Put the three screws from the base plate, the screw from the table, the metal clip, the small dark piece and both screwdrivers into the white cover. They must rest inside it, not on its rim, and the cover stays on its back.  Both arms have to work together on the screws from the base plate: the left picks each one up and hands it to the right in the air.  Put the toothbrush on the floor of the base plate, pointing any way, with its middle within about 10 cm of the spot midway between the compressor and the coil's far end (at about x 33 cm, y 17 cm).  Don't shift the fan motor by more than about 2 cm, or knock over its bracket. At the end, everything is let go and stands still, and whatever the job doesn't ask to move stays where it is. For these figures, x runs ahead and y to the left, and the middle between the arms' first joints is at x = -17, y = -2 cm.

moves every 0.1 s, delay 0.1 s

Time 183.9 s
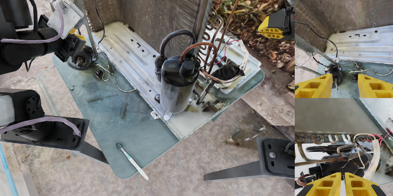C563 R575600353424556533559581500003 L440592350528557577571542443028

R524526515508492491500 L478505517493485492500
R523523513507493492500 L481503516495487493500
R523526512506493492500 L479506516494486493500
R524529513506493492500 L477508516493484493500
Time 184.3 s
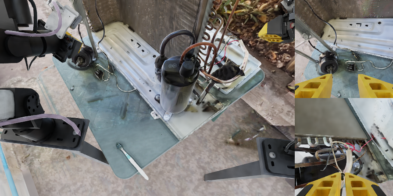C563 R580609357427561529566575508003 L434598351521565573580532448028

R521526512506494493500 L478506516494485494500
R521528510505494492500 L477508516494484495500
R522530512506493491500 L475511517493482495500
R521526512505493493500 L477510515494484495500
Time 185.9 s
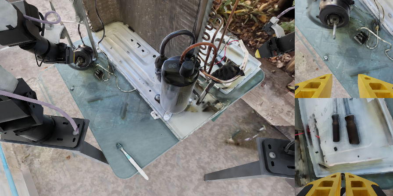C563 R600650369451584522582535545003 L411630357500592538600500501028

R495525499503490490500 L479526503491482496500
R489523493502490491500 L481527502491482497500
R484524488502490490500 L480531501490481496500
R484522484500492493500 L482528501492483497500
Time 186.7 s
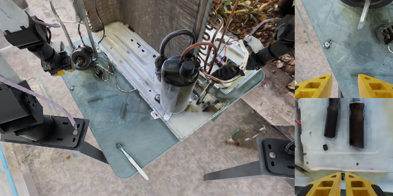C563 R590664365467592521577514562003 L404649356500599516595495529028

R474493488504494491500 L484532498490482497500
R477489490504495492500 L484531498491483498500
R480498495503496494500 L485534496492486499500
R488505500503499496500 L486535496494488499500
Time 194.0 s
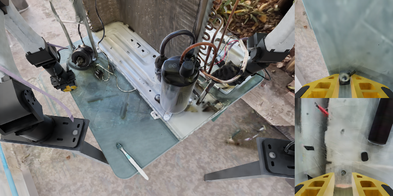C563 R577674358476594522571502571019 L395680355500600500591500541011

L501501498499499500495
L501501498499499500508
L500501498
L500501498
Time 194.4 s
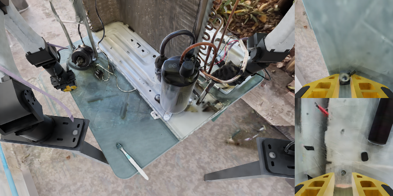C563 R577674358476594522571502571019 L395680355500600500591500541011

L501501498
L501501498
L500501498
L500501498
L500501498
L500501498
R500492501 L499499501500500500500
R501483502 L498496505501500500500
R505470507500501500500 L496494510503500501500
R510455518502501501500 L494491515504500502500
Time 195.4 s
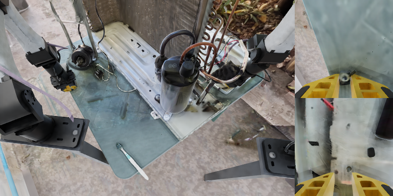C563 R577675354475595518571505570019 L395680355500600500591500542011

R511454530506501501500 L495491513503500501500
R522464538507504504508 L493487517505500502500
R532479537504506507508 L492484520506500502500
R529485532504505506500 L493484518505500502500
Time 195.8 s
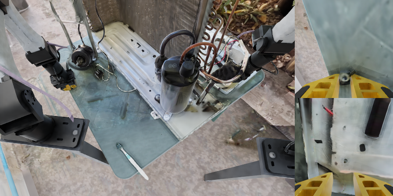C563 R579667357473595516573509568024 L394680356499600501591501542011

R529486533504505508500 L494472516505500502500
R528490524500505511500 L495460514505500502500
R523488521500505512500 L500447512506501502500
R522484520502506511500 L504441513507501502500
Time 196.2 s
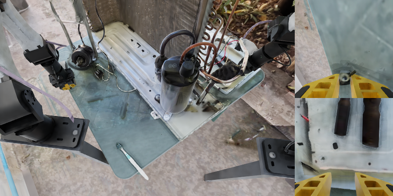C563 R589664365467593517578517560026 L394676356499600501591501542011

R517480518502505510500 L508442510507502502500
R512474515501506511500 L516445510511508503500
R510468512501508513500 L523448510514515505500
R508463509500510514500 L529451511517519505500
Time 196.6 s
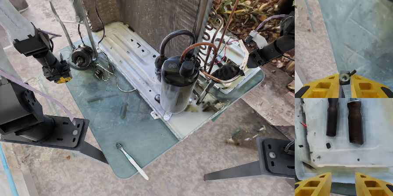C563 R594660366459590516580527554026 L397661356497600507592500539011

R507457513502511514500 L532452513518522506500
R505448518504511513500 L535453513518523506500
R504440520505512513500 L536454513518524506500
R501435516504512513500 L537454512518524506500
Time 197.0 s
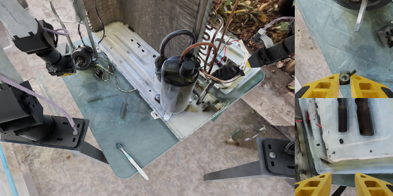C563 R593654363448584515580542543026 L407650358494597525598501520011

R497437508502512514500 L537454511518523506500
R493438501501512514500 L537455509518523506500
R491438498501512514500 L537456508518523506500
R490436497501512513500 L536457505518523507500
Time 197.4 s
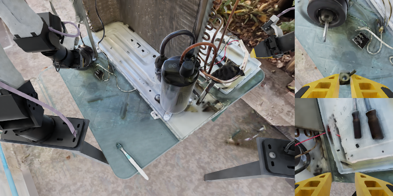C563 R591640362439577519578554532026 L419638360496591542600505498011

R489435497501512513500 L537457504519523507500
R488435496501512513500 L536457502519523507500
R487437494501511513500 L536458501518523507500
R486439493500511512500 L536458499518522507500
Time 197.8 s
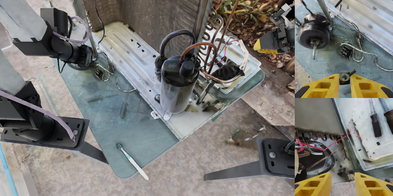C563 R585623358432569523573565520026 L432626361504581559595515474011

R484440492500511512500 L537458499519522507500
R482441491500511513500 L537459496519522508500
R480442490500511513500 L536460495519522508500
R477444489499511513500 L535460493519522508500
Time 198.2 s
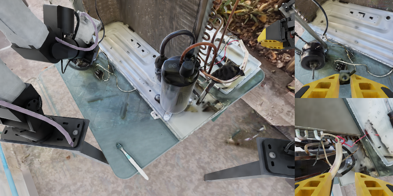C563 R581610353428564528568573510026 L442617360512571569588525459011

R474445488499510514500 L535460492519522507500
R471447489499510514500 L535461490519522507500
R469448488499510514500 L536462489520522507500
R468450487498510515500 L536462487520522507500
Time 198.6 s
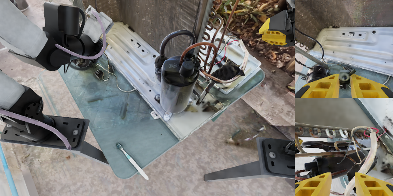C563 R573597348425556534560580500026 L454607358525559576575538446011

R466452485497510515500 L535463485519522508500
R465455484495510516500 L534463483520522508500
R463457482494510516500 L534463483520522507500
R462460481492510517500 L534465481520522507500
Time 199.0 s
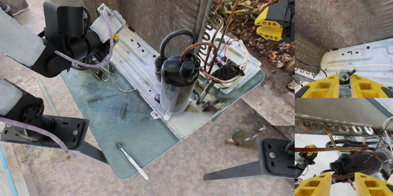C563 R561584343422546543549587495026 L467596354541547578556554438011

R462463480491510517500 L535464480520522507500
R463468480490511517500 L534465478520522506500
R464473481489511516500 L533466477520521506500
R476482487489510512500 L524474482515516505500
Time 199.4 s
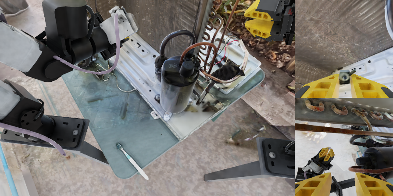C563 R550574337420536547537593491026 L477588350553538576541567438011

R477485489489511511500 L525472482516516504500
R474484490491512510500 L528469480517518504500
R479485491493510508500 L525472483514516502500
R480485493494512509500 L527468483515517502500
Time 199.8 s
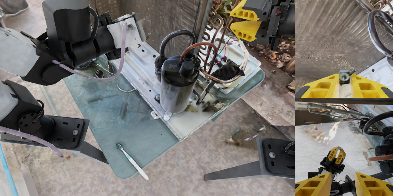C563 R539570332419532549526595481026 L484584345562533571527576441011

R476486493495513509500 L532464480517519502500
R480488494496511507500 L529465481515517500500
R481488496495513508500 L530464479516518500500
R479488497496514508500 L531465477516519501500
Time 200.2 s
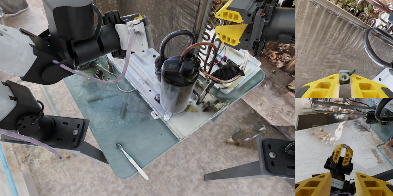C563 R529567327419528551517595475026 L491579341570529565515583447011

R482488497498512507500 L528467479515518500500
R486489500498513507500 L525466480515517500500
R489489502499513506500 L523469480513515500500
R488490501499512506500 L523468480513515499500
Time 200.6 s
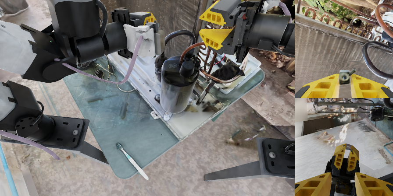C563 R521565324420525555510595471026 L498574336578527557504588454011

R491493502499511505500 L520469482512513498500
R494494503500510504500 L516472484510512497500
R497494503500509503500 L514474485509511497500
R498494503501508503500 L513475486508510497500
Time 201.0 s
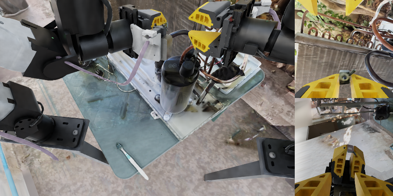C563 R516564322422523559504595468026 L503571333582525551497591460011

R497493502501506503500 L513474486508510497500
R496493502501506503500 L512474487508509496500
R496493501501505503500 L512473487508509496500
R497491502502505503500 L510475488507508496500
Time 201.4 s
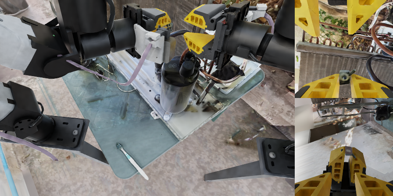C563 R513564322424523561501594466026 L505570331584525548493593463011

R500491503502504502500 L508476489506507495500
R502491504503504502500 L506478491505506495500
R502490504503503502500 L506478491505506495500
R501491503503503501500 L506478492505505495500
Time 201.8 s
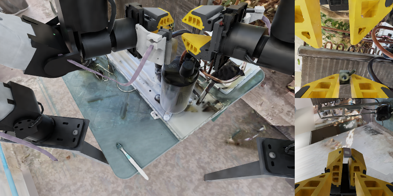C563 R513564322425522562500594466026 L506569330585525547492593465011

R501491502503502501500 L506478492504505495500
R501491502503502501500 L504482494503504495500
R501491502502501501500 L503490496502503497500
R500492501 L501497497
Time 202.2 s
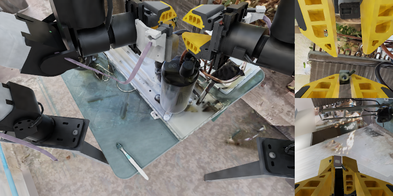C563 R513564322426522564499594467026 L508564329587520544495595468011

R499493500 L501498499
R499495501
R499496501
R499496501
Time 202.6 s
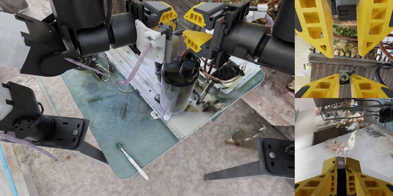C563 R513563322426521564499595467026 L508564328588520543494595469011

R499497500
R499498500
hold
hold
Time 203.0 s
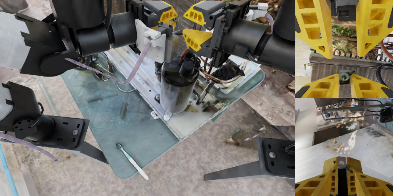C563 R513562323426520564498595468026 L508564328588519543495595469011

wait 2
R497501502
R495501504
R493502506
R494503505
R494503505
R494503505
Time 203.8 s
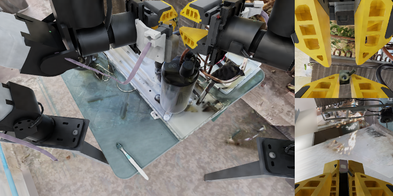C563 R511562324426521564498595468026 L508564328588519543495595469011

R494502505
R496502503
R498501501
R499502500
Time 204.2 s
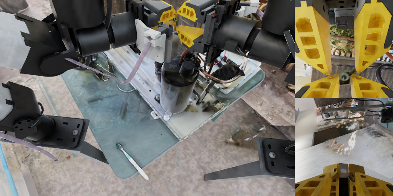C563 R510563325426521564498595468026 L508564328588519543495595469011

R499502500
R499502500
R499503500
R499502500500500500495
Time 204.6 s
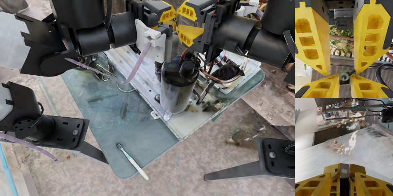C563 R510563326426520564498595468026 L508564328588519543495595469011

R500502500500500500495
R500502499500500500495
R500503499500500500495
R500503499500500499495
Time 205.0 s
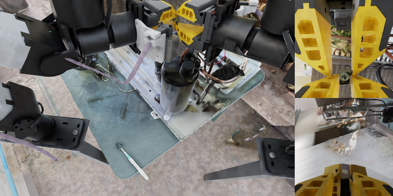C563 R510562326426519565497595468020 L508564328588519544495595469011

R500503499499500499495
R501503499500500499495
R501502499500500500495
R501502499500500500495 L500502499
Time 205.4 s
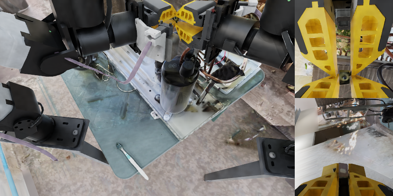C563 R509562326426520564498595468013 L508563329588518544495595469011

R501502499500500500495 L500502498
R501502499500500500495 L500502498
R501502499500500500495 L500502498
R501502499500500500495 L500502498
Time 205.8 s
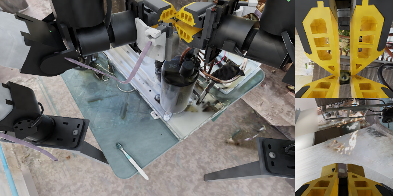C563 R509563326426520564498595468009 L508563329588518544496595469011

R501502500499500500508 L500502499
L500502499
L499502499
L499502499
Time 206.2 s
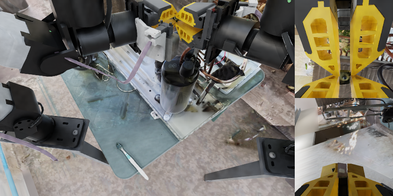C563 R509563325426520564498595468010 L508563329588518544495595469011

L500502499
L499502499
L499502499
L500502499
L500502499
L500502499
hold
L499502499
L499502499
L500502499
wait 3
L500501500500500501514
L500501500500500501512
L500500500500500500505
R500498500 L499499502
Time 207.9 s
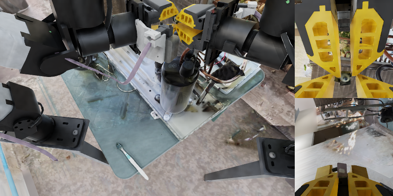C563 R510563325426521564498595467010 L508564328589519543495595469023

R500498500 L498500503
R500498500 L499500503
R506496495 L488499499
R512495490 L477497495
R525495487502498498500 L471501501496493498500
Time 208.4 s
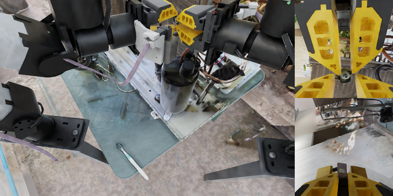C563 R511564324426522564499594467010 L506564326588520542494595468023

R534495488504497497500 L473504510493488496500
R525495492504496497500 L482509514492488497500
R523499498506492494500 L484514522490484497514
R526506504506489490500 L484516529488481496514
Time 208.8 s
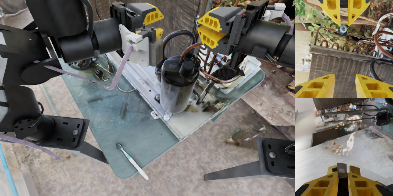C563 R521563322427523564501594467010 L501565326587519546499593464026

R521505503506490492500 L486515527489483497507
R518504499507486491500 L485518529488481496500
R522507500507484490500 L484518531487480495500
R517503501507487492500 L485517527489482496500
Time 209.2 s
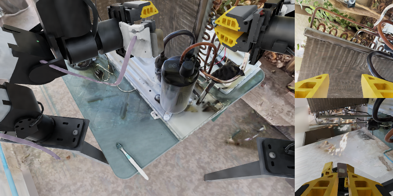C563 R532568325427530561511594467010 L498569332580522555508589454036

R515499502510484492500 L483518527489481496500
R520499505511483490500 L483519530488479494500
R516493507511486492500 L484517526490482496500
R516491509514484492500 L483518527489481495500
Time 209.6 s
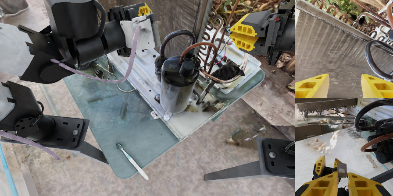C563 R541574327425537555522592467010 L495575339572526564518582446036

R521494511515483491500 L482517530488479494500
R516491511514487492500 L485514526490482495500
R516492512517485491500 L486511528490481494500
R522496515517484490500 L486510532490479492500
